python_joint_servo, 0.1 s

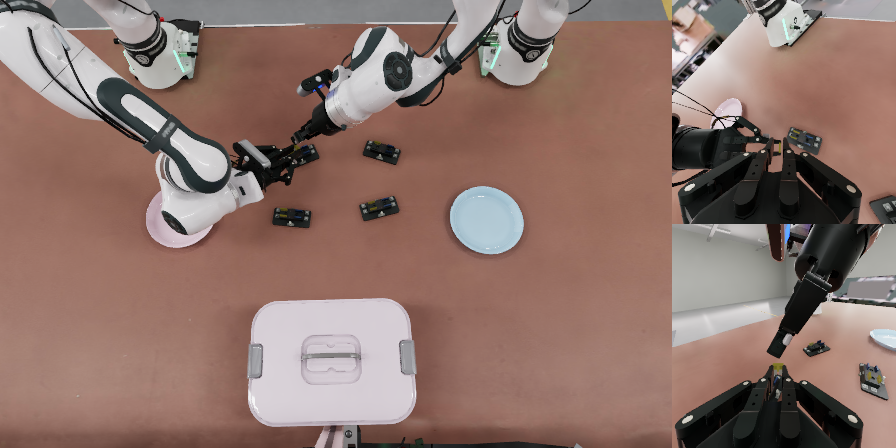R joints -13 45 42 -114 37 115 -135, 335 -106 109, -70 61 -37, 67 74 -3, 16. L joints -25 29 -38 -119 -40 167 120, 316 -88 145, -11 -60 -79, -69 62 -37, 18. Camera 869 28 1034, -35 -3 -94, -1 100 -2
right.servo_j([-0.218, 0.782, 0.738, -1.989, 0.648, 2.004, -2.361])
right.gripper.move(0.016)
left.servo_j([-0.440, 0.503, -0.656, -2.083, -0.692, 2.921, 2.093])
left.gripper.move(0.018)

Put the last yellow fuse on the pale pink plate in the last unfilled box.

right.servo_j([-0.218, 0.774, 0.738, -1.995, 0.652, 2.009, -2.361])
right.gripper.move(0.000)
left.servo_j([-0.437, 0.519, -0.657, -2.076, -0.692, 2.927, 2.102])
